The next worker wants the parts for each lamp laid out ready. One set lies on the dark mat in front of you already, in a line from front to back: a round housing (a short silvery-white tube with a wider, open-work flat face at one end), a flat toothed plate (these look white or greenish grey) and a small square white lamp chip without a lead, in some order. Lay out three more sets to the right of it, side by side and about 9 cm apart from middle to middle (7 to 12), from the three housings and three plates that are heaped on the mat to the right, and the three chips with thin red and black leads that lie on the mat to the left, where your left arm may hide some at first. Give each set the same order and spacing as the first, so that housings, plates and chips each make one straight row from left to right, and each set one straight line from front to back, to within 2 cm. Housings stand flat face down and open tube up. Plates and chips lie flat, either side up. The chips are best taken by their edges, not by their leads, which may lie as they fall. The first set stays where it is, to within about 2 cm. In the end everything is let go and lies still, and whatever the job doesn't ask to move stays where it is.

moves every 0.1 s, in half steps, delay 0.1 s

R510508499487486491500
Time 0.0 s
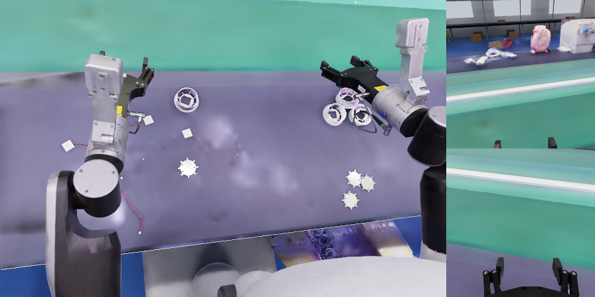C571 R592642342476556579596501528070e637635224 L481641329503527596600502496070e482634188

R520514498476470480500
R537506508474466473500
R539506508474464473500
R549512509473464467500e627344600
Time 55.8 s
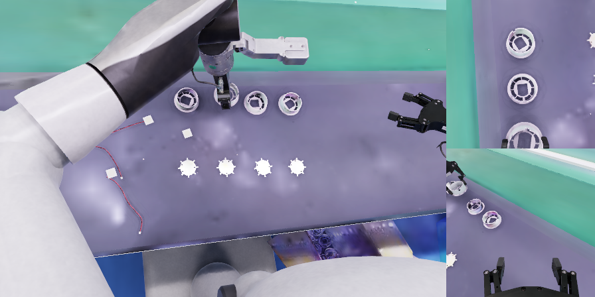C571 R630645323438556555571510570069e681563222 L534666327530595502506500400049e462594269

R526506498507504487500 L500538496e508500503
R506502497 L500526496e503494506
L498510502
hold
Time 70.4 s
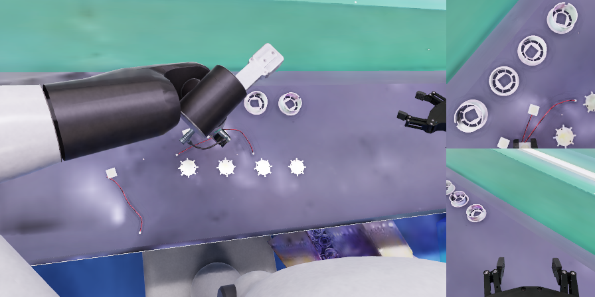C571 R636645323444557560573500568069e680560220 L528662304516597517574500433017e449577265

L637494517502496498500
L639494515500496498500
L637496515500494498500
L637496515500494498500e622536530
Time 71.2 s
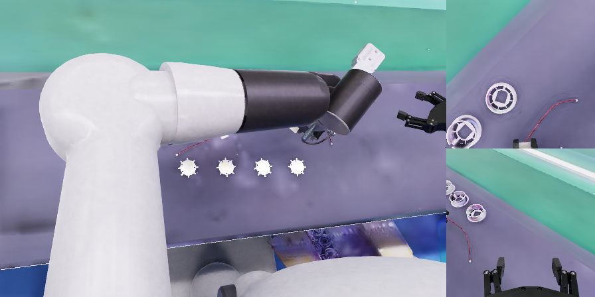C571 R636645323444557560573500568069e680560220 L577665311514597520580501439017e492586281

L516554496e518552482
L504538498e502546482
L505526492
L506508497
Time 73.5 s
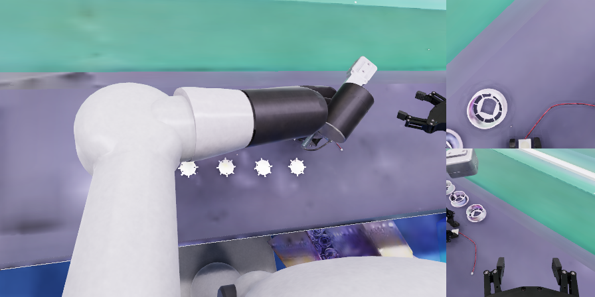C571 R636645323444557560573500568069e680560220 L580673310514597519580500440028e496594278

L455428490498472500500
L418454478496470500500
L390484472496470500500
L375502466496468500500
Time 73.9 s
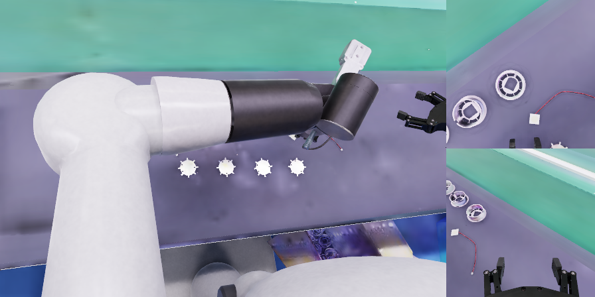C571 R636645323444557560573500568069e680560220 L569662307511598519590499456028e486590278

L375502462496470500500
L375502460496470502500e393480464
L375502462496468502500e397472458
L375500466496470502500
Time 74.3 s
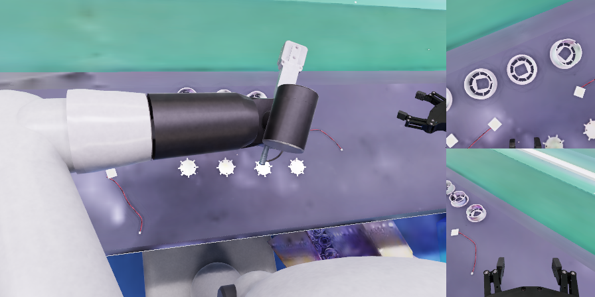C571 R636645323444557560573500568069e680560220 L544663300506598519597498477028e464590271

L375502464496470502500
L375502462496468502500
L373502460494468501500
L373502460494468499500
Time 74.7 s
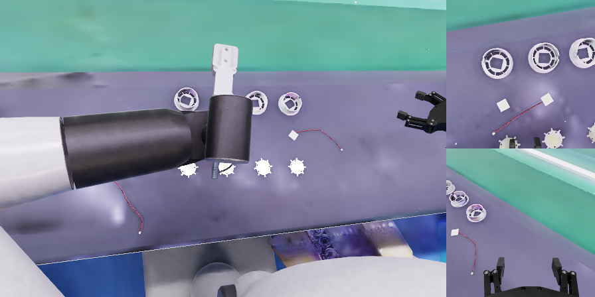C571 R636645323444557560573500568069e680560220 L519663293502599517600498499028e445585258

L375502460496468500500
L375502460496468502500e433462395
L375500462496468502500
L381500465496468502500
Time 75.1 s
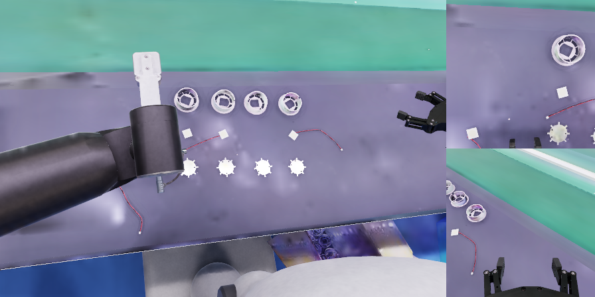C571 R636645323444557560573500568069e680560220 L495663286499599514598498521028e430579239

L387502465496470502500
L426518475496480500500
L461532486498490500500
L486524495
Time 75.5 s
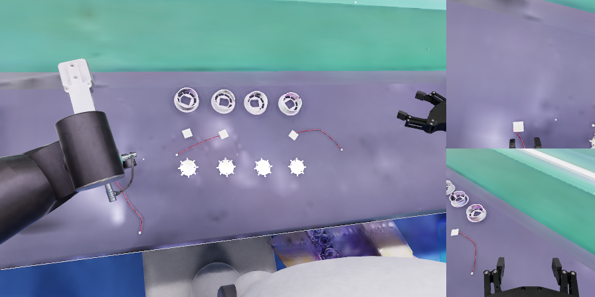C571 R636645323444557560573500568069e680560220 L477665281496599512593499537028e425574223

L494510495
hold
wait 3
L498522500
L496540504
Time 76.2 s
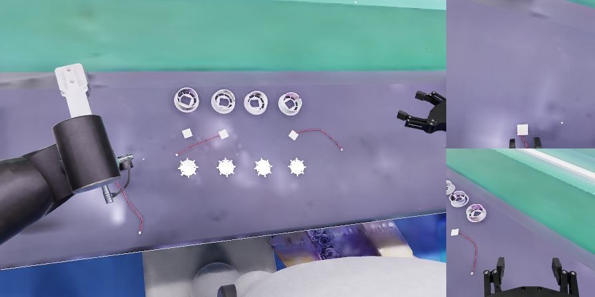C571 R636645323444557560573500568069e680560220 L475667281496599512593499537028e425575223

L498544500
L500542500
L500530500
L500518500
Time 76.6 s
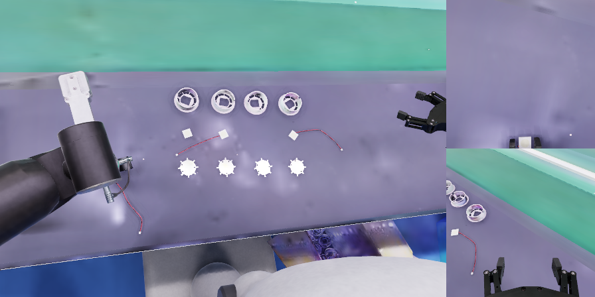C571 R636645323444557560573500568069e680560220 L475675281496599512593499538028e425577225

L502508500500500500495
L502506500500500500495
L500506498498500500495
L498504498498498500495
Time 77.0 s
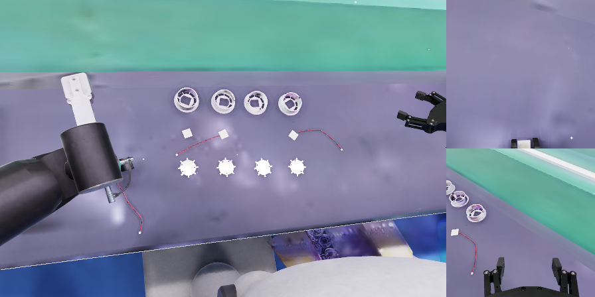C571 R636645323444557560573500568069e680560220 L475677282496599512593499537022e426578226

L496504498498498502495
L496504498500500502495
L496504496500500502495
L496504496498500500495
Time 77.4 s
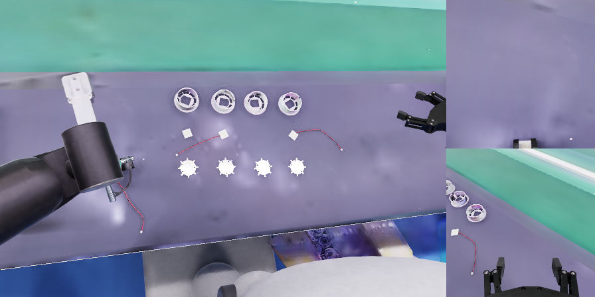C571 R636645323444557560573500568069e680560220 L475677282496599512593499538017e426578226

L496504496498500500495
L496502496498500502508
L496502496
L496504496
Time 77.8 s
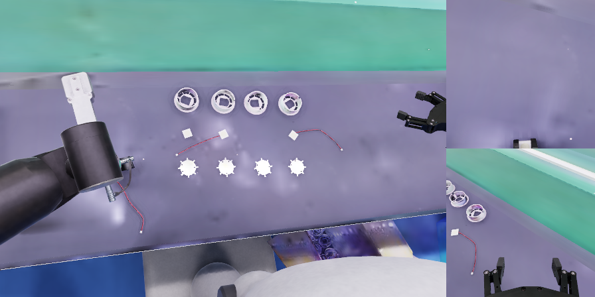C571 R636645323444557560573500568069e680560220 L475677282496599512593499537017e426578226

L496504496
L496504496
L496504496
L496504496
L496504496
L496480496
L496458496500502500500
L517426510502518498500
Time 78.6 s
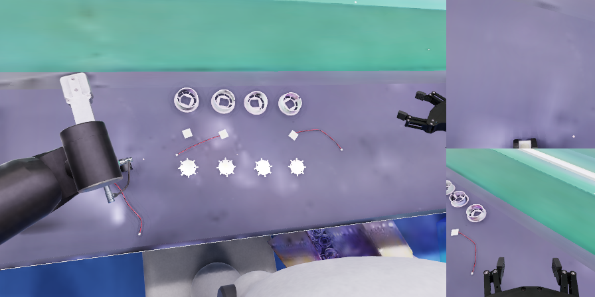C571 R636645323444557560573500568069e680560220 L475675281496599510593500537017e426577226

L533408515502532500500
L575438533504536500500
L609476542504536498500
L631494542500538498500
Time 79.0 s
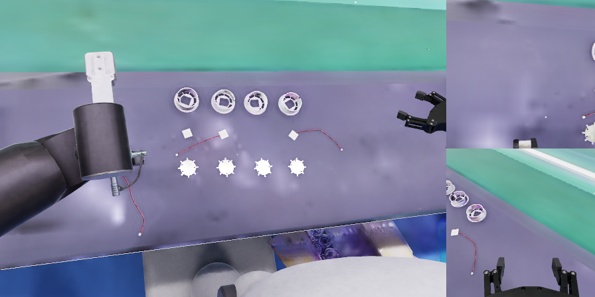C571 R636645323444557560573500568069e680560220 L484663284498599511598500518017e427576230

L626496544500536500500
L630496544502536498500
L631498540500536498500
L629498540500536500500e588552585
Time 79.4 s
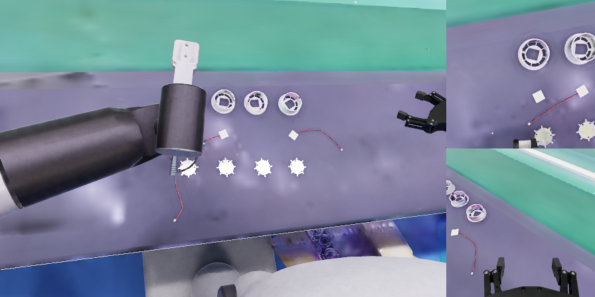C571 R636645323444557560573500568069e680560220 L509662293500599512600500493017e439584252

L633498537498534498500
L629496538500536498500
L627496540500536500500
L627494540500534500500
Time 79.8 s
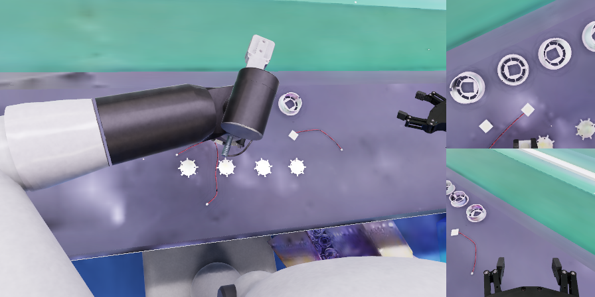C571 R636645323444557560573500568069e680560220 L534663301504599511595500468017e457590267

L627494540500534500500
L599522531500526500500
L572550523500518500500
L534562505498508500500e541504510
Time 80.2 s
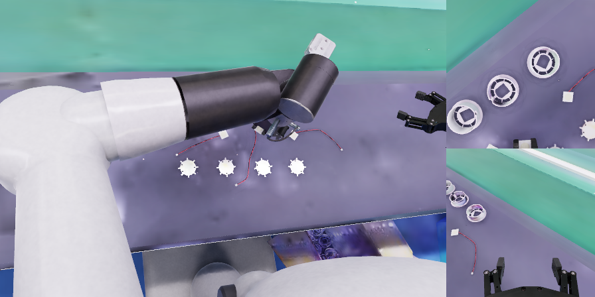C571 R636645323444557560573500568069e680560220 L555665308506599511586500449017e477592276

L514556497e520496506
L498536504
L500524500
L504510498
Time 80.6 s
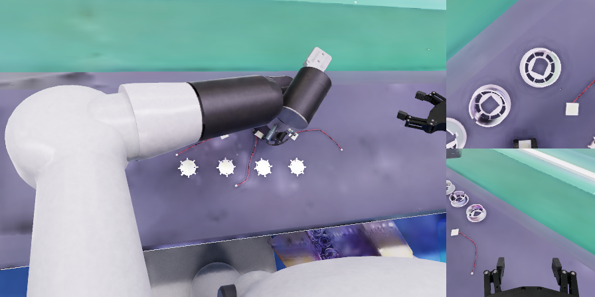C571 R636645323444557560573500568069e680560220 L557675309507599510585499448017e481594277

L504502498
L504498500
hold
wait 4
L502498500500500500514
